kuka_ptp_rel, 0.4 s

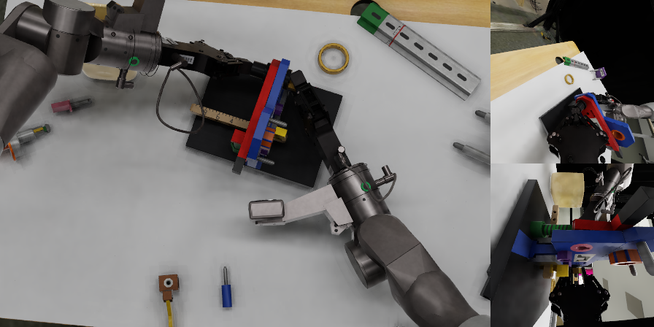R joints 14 24 -61 -61 -56 9 -38, 476 -46 78, 86 51 -1, 1 0 100, 26. L joints -46 25 67 -48 -67 34 -45, 495 29 79, 10 -86 -50, -53 -47 71, 0. Camera 149 -7 1087, 20 2 -98, 10 -99 0

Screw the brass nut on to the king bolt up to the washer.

R: PTP_REL {A1 -0.42, A2 1.92, A3 0.22, A4 -4.31, A5 1.92, A6 -0.39, A7 4.52}
R: GRIP(20.1)
